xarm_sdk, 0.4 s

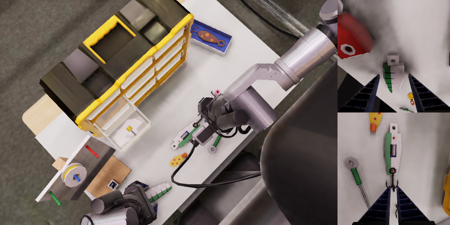R 217 -117 64, 19 21 -96, 98 4 20, 14. L 166 175 14, -7 -28 -96, 96 -28 1, 59. Camera 178 82 1016, 14 -14 -98, -71 -71 0
right.set_servo_cartesian([216.7, -117.1, 63.7, 168.0, -11.2, 95.0])
right.set_gripper_position(117)
left.set_servo_cartesian([166.2, 175.1, 14.3, 179.4, 16.9, 73.6])
left.set_gripper_position(489)

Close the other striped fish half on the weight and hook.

right.set_servo_cartesian([216.7, -117.2, 63.7, 168.0, -11.3, 94.9])
right.set_gripper_position(122)
left.set_servo_cartesian([165.0, 173.6, 14.2, 179.4, 16.9, 73.5])
left.set_gripper_position(145)
